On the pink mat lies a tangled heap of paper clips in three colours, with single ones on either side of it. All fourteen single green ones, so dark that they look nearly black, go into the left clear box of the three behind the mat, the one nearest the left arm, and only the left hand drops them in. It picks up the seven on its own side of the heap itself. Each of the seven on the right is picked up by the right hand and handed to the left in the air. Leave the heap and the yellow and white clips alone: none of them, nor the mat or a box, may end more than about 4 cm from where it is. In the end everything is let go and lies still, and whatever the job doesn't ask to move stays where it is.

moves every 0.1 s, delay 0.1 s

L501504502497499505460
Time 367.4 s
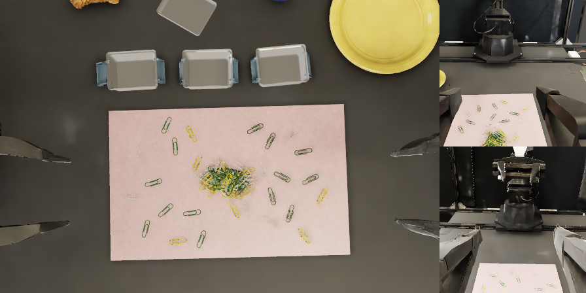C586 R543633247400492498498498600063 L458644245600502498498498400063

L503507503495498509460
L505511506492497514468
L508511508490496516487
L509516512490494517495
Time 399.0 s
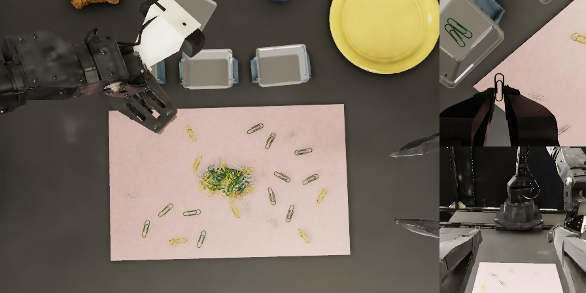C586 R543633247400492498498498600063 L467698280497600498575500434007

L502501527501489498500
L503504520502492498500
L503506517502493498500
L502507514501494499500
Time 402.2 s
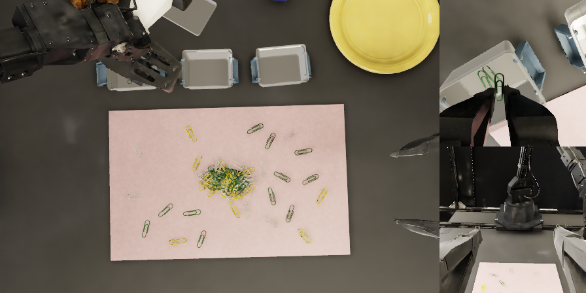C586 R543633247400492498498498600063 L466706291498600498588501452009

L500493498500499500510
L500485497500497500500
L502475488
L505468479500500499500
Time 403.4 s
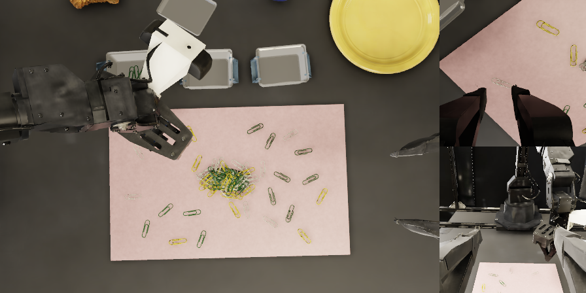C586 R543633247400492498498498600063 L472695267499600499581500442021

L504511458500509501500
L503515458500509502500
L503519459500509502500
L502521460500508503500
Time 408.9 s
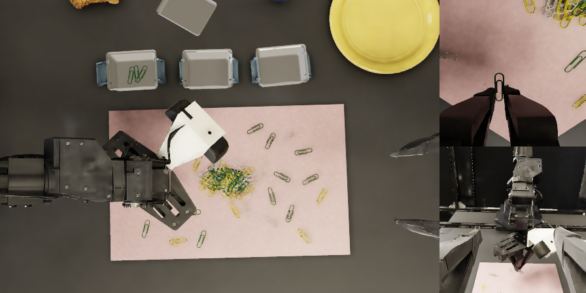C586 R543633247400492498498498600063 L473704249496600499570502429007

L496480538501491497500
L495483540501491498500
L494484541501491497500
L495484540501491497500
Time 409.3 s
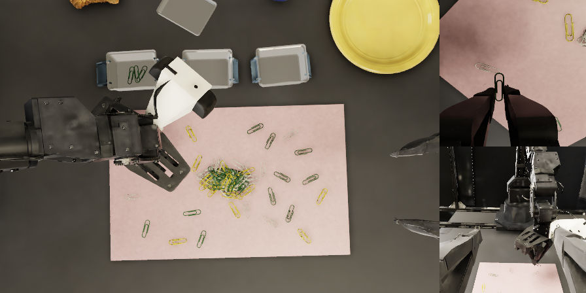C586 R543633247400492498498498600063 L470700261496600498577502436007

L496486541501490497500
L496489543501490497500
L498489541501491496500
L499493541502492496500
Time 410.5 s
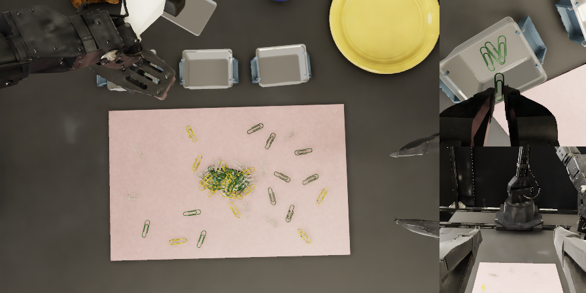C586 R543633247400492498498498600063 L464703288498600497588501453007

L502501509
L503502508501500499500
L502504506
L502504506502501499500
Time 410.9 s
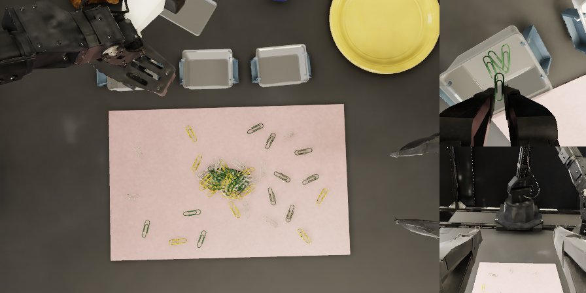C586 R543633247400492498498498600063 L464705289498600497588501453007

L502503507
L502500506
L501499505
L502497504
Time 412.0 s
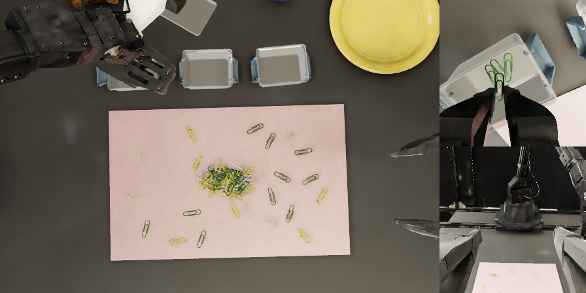C586 R543633247400492498498498600063 L464707290498600498588501452007

L503497502
L502497501
L502498501
hold
L501498500
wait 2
L500499500500500499515
L501499500500500499515
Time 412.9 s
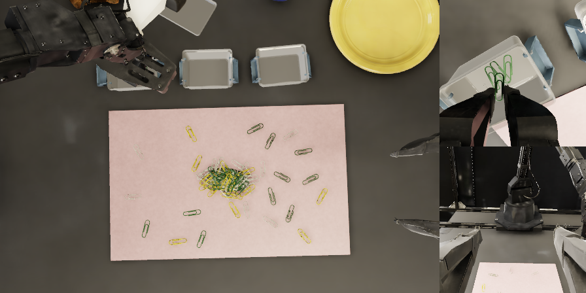C586 R543633247400492498498498600063 L464707291498600499588501452009

L500500500500500500510
hold
hold
hold
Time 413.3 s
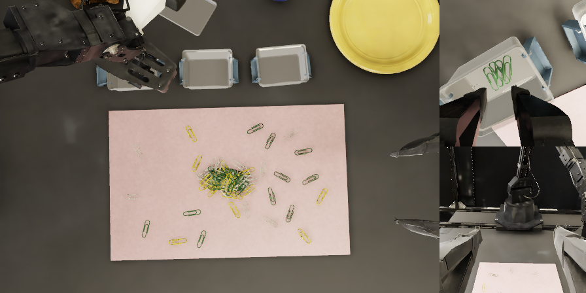C586 R543633247400492498498498600063 L465706291499600499588500452021

hold
L499495498499502501500
L500489498499504500500
L504479492500507500500
L507472487500509499500
L512474475500514499500
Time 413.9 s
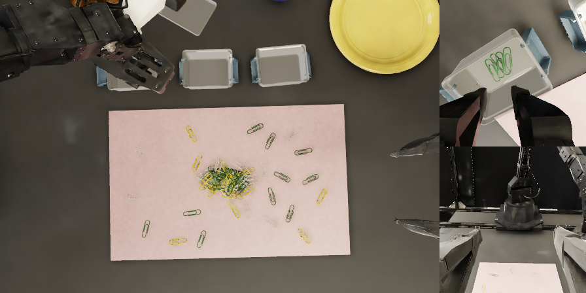C586 R543633247400492498498498600063 L464702290498600498585500448021

L516479466500517500500
L515486469500514500500
L515492467500515500500
L516495466500516499500
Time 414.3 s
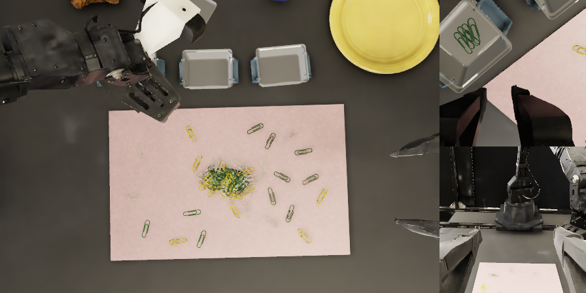C586 R543633247400492498498498600063 L468696281498600498576501435021

L514496469501514499500
L516499466500515499500
L516501465500516499500
L514502469500514500500
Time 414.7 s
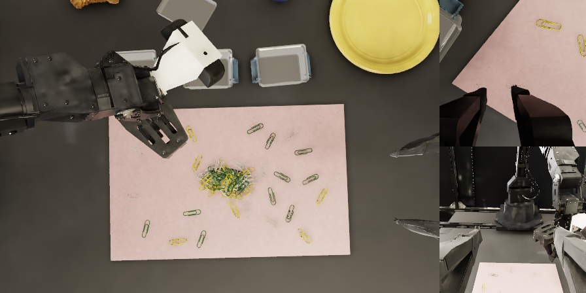C586 R543633247400492498498498600063 L473695270498600499563500423021

L514506467500515500500
L516510465500516501500
L513510469500514501500
L513512467500514501500
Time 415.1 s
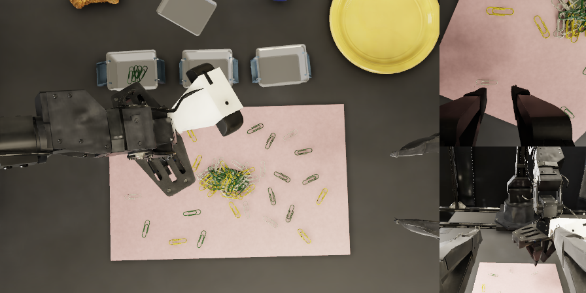C586 R543633247400492498498498600063 L477696259498600499549500413021

L515514466500515501500
L514513468500513500500
L513515466500513500500
L514517466500514501500
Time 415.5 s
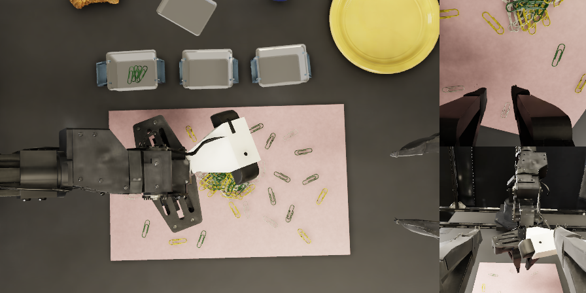C586 R543633247400492498498498600063 L481699249498600499535500406021

L513516470500513501500
L511518473500511501500
L509519478500509500500
L508518480500508500500
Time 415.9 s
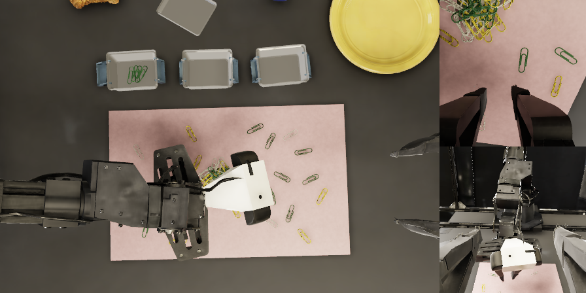C586 R543633247400492498498498600063 L485703240498600499522500402021

L507514483500506500500
L504515488500504500500
L502515494
L501514496
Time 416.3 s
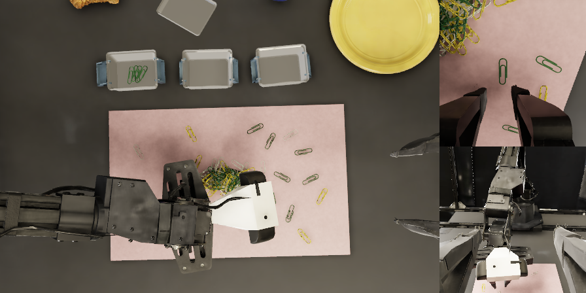C586 R543633247400492498498498600063 L487707236499600499517500401021

L499514497
L498515496
L497513497
L496514497
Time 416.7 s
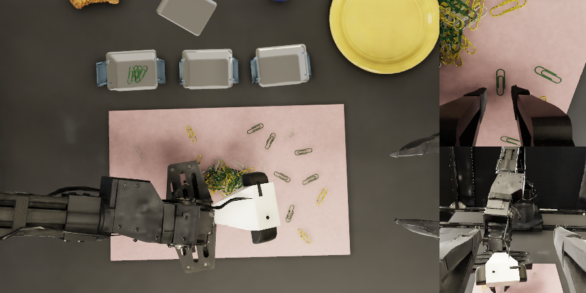C586 R543633247400492498498498600063 L488710236500600499517499401021

L495514497
L495512497
L495510497
L495508497
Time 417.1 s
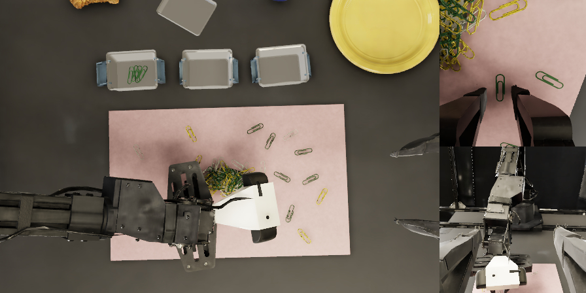C586 R543633247400492498498498600063 L488712236500600499517499401021

L495507497
L495507498
L495507498
L496506497
L498503497
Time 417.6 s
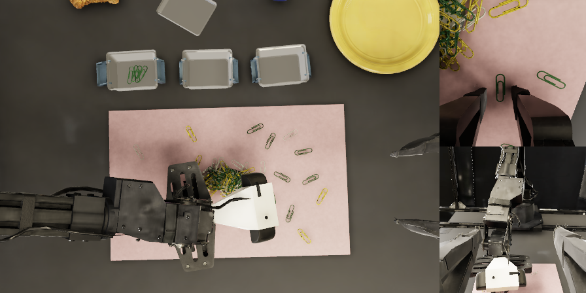C586 R543633247400492498498498600063 L487713235499600500516500401021

L499502498
L499502498
L499502499
L499502499
hold
hold
L498502499
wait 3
L498502499
L499502499
hold
L500502499
L500502499500500501486
L499502500500500501486
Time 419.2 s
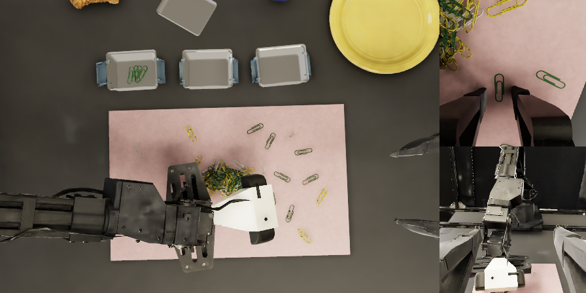C586 R543633247400492498498498600063 L487713235499600500516500401018

L499503500500500501492
L499503501
L499502502
L499502502
L499503501
L499503501
L499503501
L499502501
L500502501
L499502502
L499503501
L499502501
L499502501
L499497502500497501500
L498493503500494501500
L495485510500490501500
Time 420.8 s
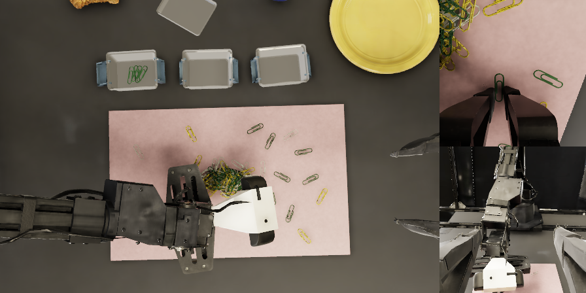C586 R543633247400492498498498600063 L487713235498600500516500401007

L495477516500487499500
L492471527500483498500
L493466536500481497500
L490468542500479497500
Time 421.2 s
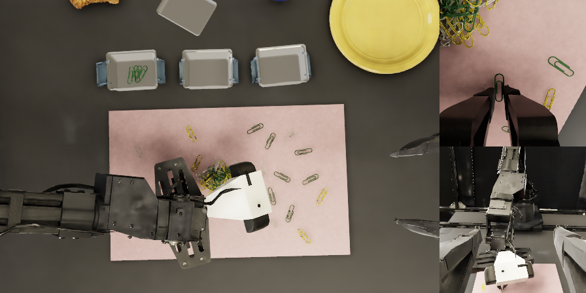C586 R543633247400492498498498600063 L483709238496600500529501404007

L488471542500478497500
L488473543500478497500
L486476543500477498500
L485478543500477498500
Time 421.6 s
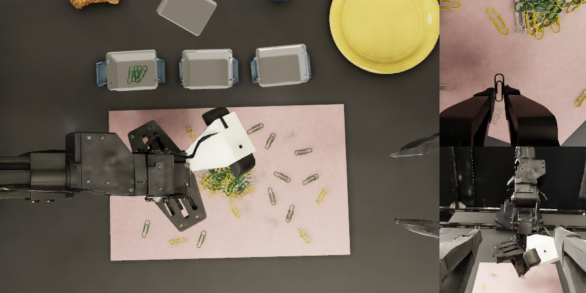C586 R543633247400492498498498600063 L479703251496600499551501414007

L485480544501477497500
L485482544501476497500
L484485544501476498500
L484487546501476498500
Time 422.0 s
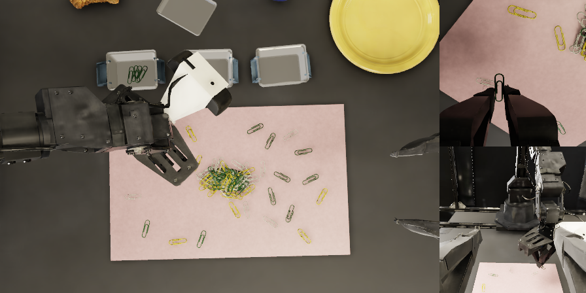C586 R543633247400492498498498600063 L474699264497600498572501430007

L483489546501476498500
L483493546501476498500
L484495544501476498500
L489495532501483498500
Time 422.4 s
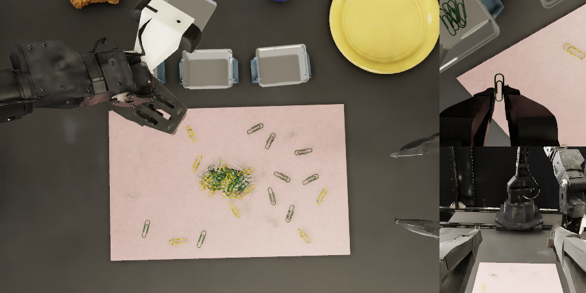C586 R543633247400492498498498600063 L468698277497600498588502452007

L490499527501486498500
L492503523501487498500
L492505524501486498500
L493504520501489499500
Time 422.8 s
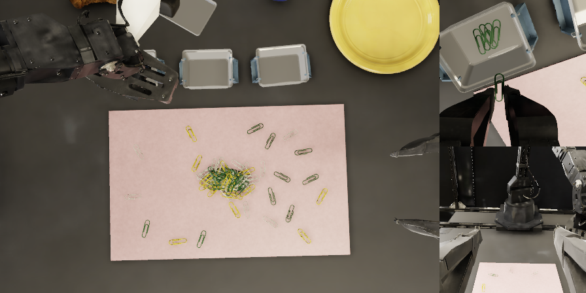C586 R543633247400492498498498600063 L465700285498600498594501466007

L494506515501491500500
L495507511501492500500
L495507511501492499500
L496506511501493499500
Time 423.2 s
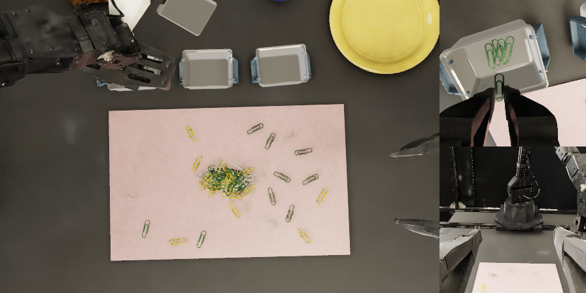C586 R543633247400492498498498600063 L464703288499600498597501474007

L496505511500493500500
L497505510500493500500
L497505509501492500500
L498503508501493499500
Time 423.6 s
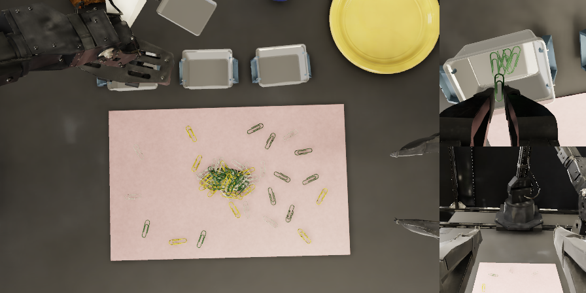C586 R543633247400492498498498600063 L463706289498600498598501480007

L498501507501495499500
L498499507500497499500
L498498507501497499500
L498498507501497500500
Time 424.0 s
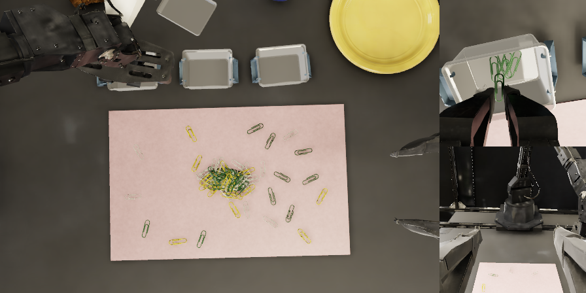C586 R543633247400492498498498600063 L463707289499600498598501483007

L498497506
L498498505
L499497504
L501498503
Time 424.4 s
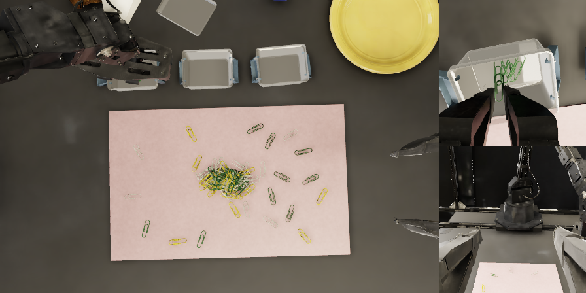C586 R543633247400492498498498600063 L462707290499600498599501485007

L501498502
L502497501
L502498501
L502498501
L502498500
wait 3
L501499500500500499515
L500500500500500499515
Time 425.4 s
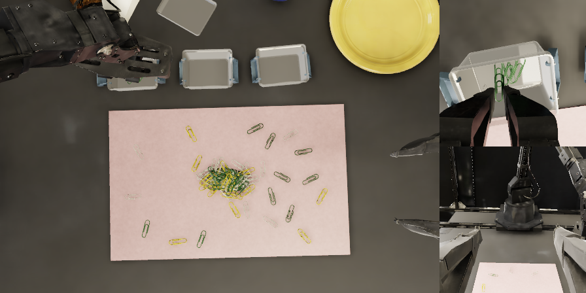C586 R543633247400492498498498600063 L462707291499600499599501485009

L500499500500500500510
hold
hold
hold
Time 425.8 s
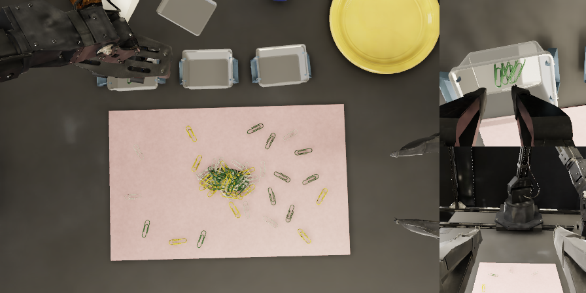C586 R543633247400492498498498600063 L463706291499600499599501485021

hold
L500493499500497500500
L500487498500494500500
L502478489500493500500
L504471481500494499500
L506475469
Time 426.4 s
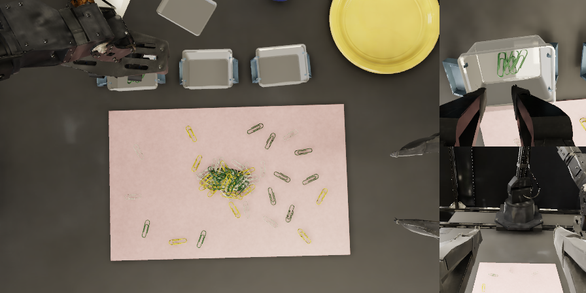C586 R543633247400492498498498600063 L462701289499600499600501493021

L506482460500502500500
L505489461500504500500
L502497458499505502500
L501502457499504502500
